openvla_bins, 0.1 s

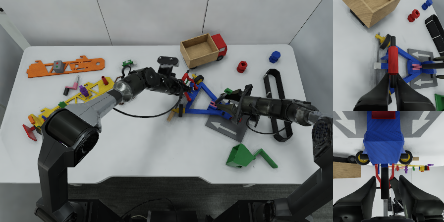R 195 -34 826, -77 -14 62, -44 82 -36, 38. L 59 -80 840, 58 5 81, 79 23 -57, 8. Camera 847, -2 -40 -92

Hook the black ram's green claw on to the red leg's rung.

127 128 129 128 128 128 98 128 128 128 128 128 128 0
